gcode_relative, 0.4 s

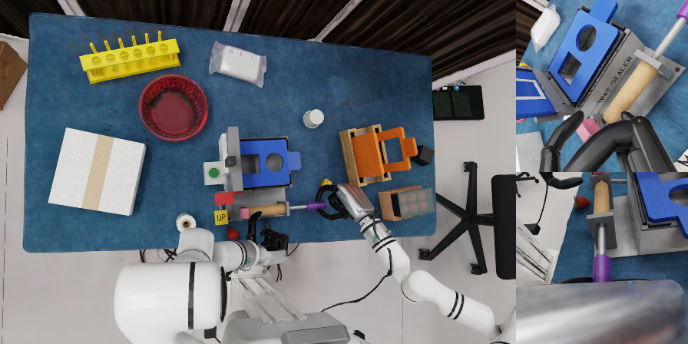R 318 -145 66, -17 75 -64, 98 8 -17, 19, tips -10 99 115, -28 116 144, -26 72 85, -38 80 64, -56 81 57. L 286 29 120, 69 8 -72, -55 -59 -59, 42, tips 25 92 117, 48 132 138, 41 79 83, 54 82 67, 68 86 54. Camera 348 258 949, 6 -25 -97, 0 -97 25

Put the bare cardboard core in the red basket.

T1 G91 G1 X0.0 Y0.0 Z0.0 A0.0 B0.0 C0.0 S0.0
T2 G91 G1 X-1.2 Y-11.1 Z-17.5 A11.3 B2.2 C-11.4 S48.5
